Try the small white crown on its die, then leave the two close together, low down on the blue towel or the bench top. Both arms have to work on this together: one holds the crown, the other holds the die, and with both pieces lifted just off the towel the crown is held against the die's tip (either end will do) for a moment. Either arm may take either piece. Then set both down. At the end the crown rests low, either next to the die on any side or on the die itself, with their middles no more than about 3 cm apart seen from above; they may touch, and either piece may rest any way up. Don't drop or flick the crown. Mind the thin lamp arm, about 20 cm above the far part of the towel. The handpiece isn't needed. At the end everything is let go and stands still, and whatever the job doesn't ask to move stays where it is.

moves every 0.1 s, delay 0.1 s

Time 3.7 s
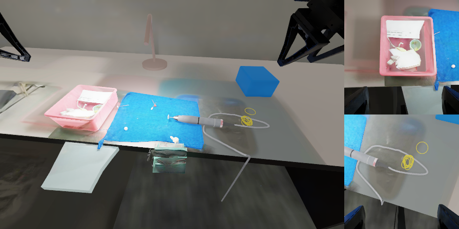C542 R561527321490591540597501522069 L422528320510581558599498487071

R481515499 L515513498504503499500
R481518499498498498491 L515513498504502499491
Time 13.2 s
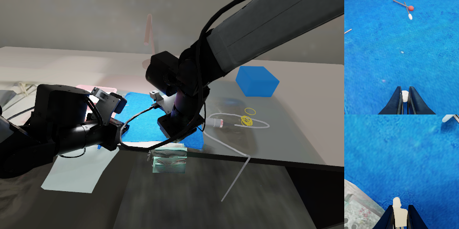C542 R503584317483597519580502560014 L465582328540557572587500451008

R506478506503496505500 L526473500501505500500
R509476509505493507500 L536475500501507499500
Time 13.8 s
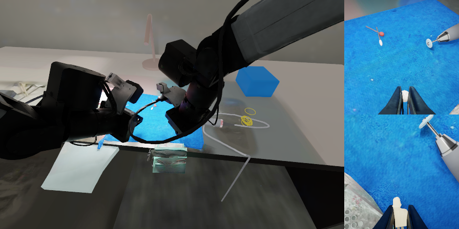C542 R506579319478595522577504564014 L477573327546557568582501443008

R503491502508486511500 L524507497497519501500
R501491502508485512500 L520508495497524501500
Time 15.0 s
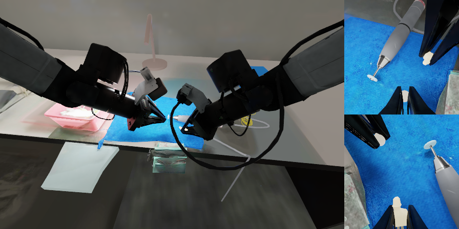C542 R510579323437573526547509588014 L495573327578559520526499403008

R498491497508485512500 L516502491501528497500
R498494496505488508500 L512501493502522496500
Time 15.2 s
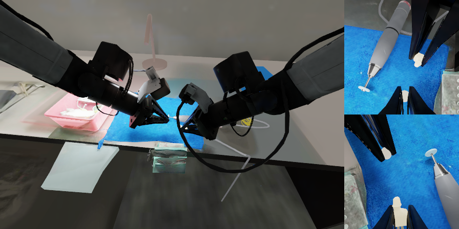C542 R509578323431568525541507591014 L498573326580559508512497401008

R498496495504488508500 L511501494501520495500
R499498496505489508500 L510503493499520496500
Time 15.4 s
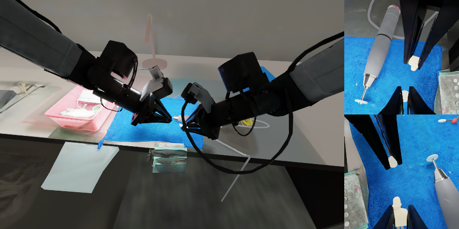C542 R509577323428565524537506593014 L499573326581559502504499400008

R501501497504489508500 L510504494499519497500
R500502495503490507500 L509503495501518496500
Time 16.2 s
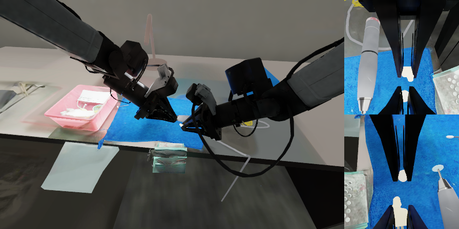C542 R509576323418555518524503597014 L503572325580558483478502403008

L501507495495502498500
L501506495496501499500
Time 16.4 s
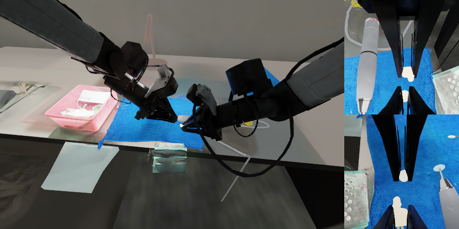C542 R509576323418554517523504597014 L503572325580557482477501403008

L501503497
hold
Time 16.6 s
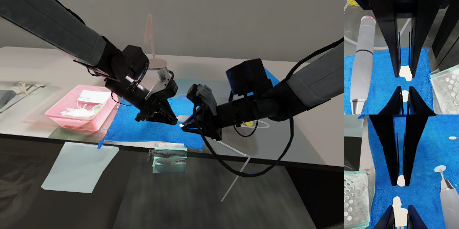C542 R509576322417554517522504598014 L503573324580556480476499403008

hold
hold
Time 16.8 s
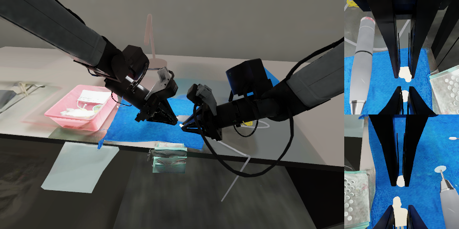C542 R509576322417554516522504598014 L503573324580556480476499403008

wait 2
L501502498
L502502497
L503503496
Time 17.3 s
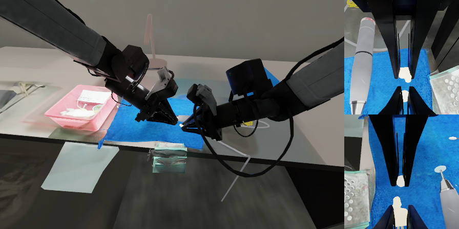C542 R509576322417554516522504598014 L503573324581556480476499403008

L504504494
L504504494
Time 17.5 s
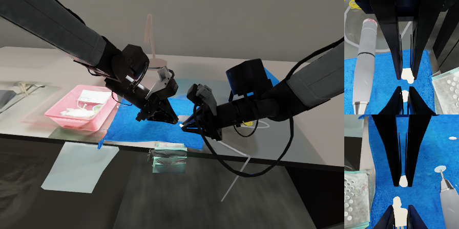C542 R509576322417554516522504598014 L504573325581555481477500403008

L504505492
L503506492498500502500
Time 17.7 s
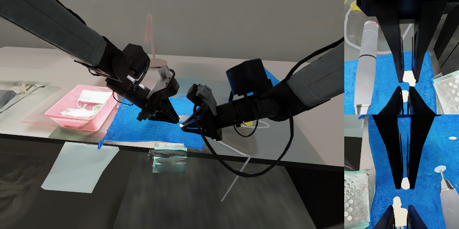C542 R509576322417554516522504598014 L505572324581555481477501403008

L502506493
L501506494
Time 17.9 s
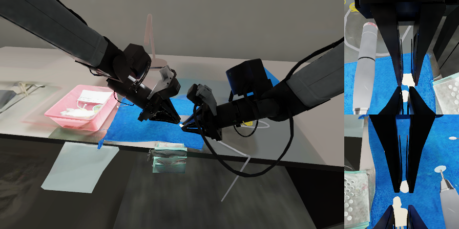C542 R509576322417554516522504598014 L505572324581555480476500403008

L500506494
L500506495
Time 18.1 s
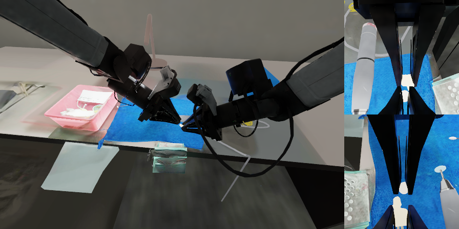C542 R509576322417554516522504598014 L506572324581555480476500403008

L500506495
L500506495
L499506495
L498506496
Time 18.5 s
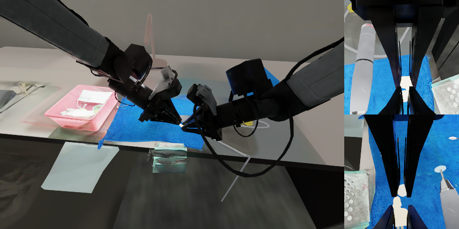C542 R509576322417554516522504598014 L506573323581555480476500403008

L498504498
L499502499
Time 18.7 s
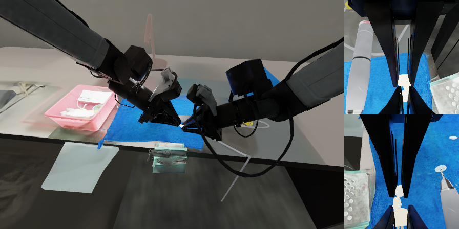C542 R509576322417554516522504598014 L506573323581555480476499403008

hold
hold
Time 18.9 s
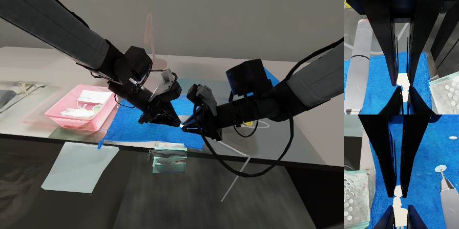C542 R509576322417554516522504598014 L506574323580556480477498403008

hold
L501499500
hold
hold
hold
hold
hold
hold
L502499500
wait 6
L500499500
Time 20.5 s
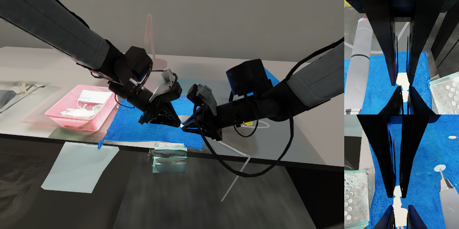C542 R509576322418554517522504597014 L506574323580556480477498403008

L499499500
L496499501
L493499501
L493499501
L494499501
L495499501
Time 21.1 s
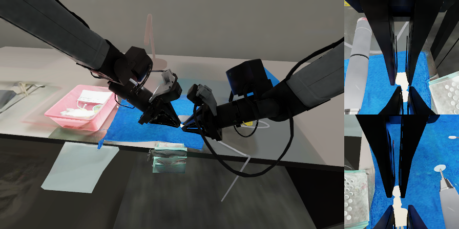C542 R509576322418554517522504597014 L506574322580556480477498403008

L495499501
L495499501
L495499501
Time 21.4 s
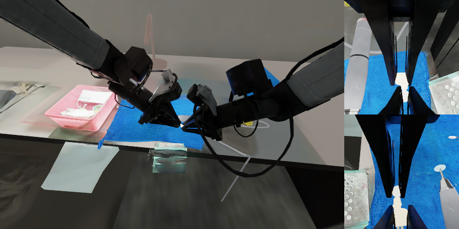C542 R509576322418554517522504597014 L506574322580556480477498403009

L496499502
L496499502
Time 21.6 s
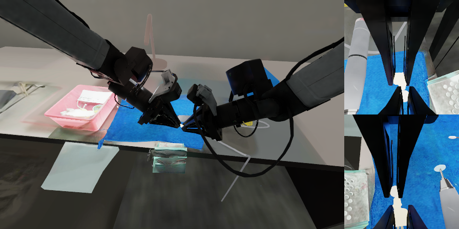C542 R509576322418554517522504597014 L505574322580556479476498403009

L497499502
L498499501
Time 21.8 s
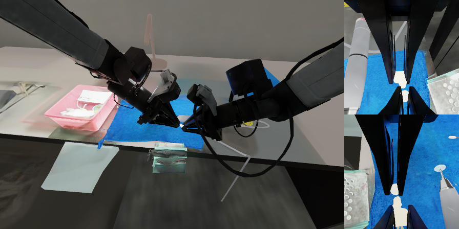C542 R509576322418554517522504597014 L505574322580556479476498403009

hold
hold
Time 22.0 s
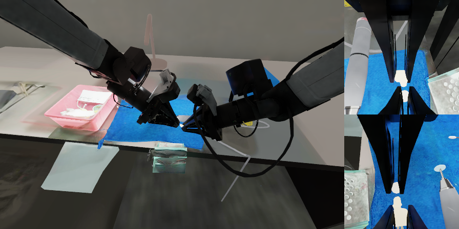C542 R509576322418554517522504597014 L505574322580556479476499403009

R500502500 L499503500
R500505500 L499507501
R500508499 L499513501
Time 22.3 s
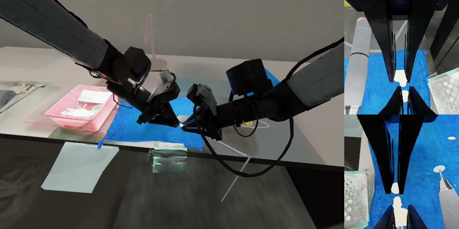C542 R509576323417553517522503598014 L505574322580556479476498403009

R501512497 L499517501
R502513496 L499520499
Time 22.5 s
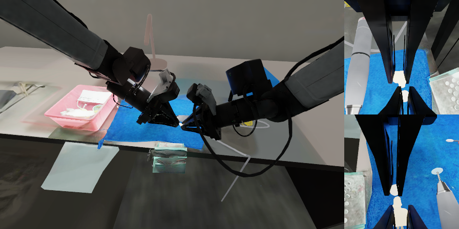C542 R509576323417553518522502598014 L505574323581556480476499403009

R502512495 L498518498
R502511495 L499516499
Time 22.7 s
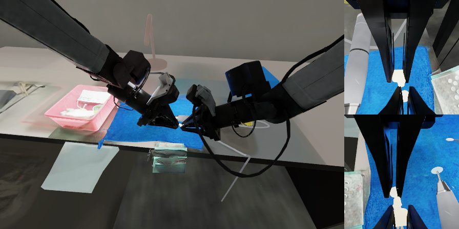C542 R509577324417553518522502598014 L504577323581556480476499403009

R502511495 L499515500
R502511495 L499516500
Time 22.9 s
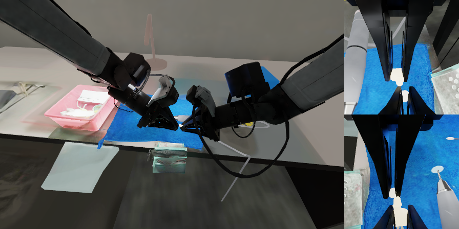C542 R509578324417553518522501598014 L504578323581556480476499403009

R503511494 L499515499
R503510494 L499514499
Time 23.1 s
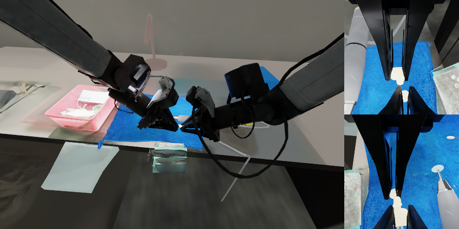C542 R509578324417553518522502598014 L504579323581556480476499403009

R502510494 L499512499
R502509495 L500511499
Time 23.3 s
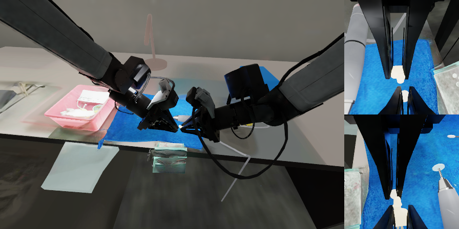C542 R509579324417553518522502598014 L504580323581556480476499403009

R502508494 L499510499
R503508494 L500509499
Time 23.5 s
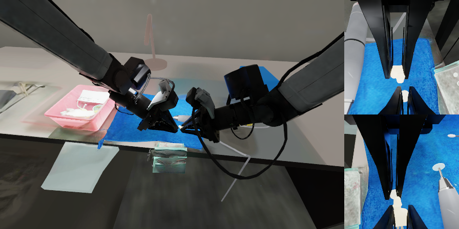C542 R509579324417553518522502598014 L504581323581556480476499403009

R502507494 L500508499
R502507495 L500508499
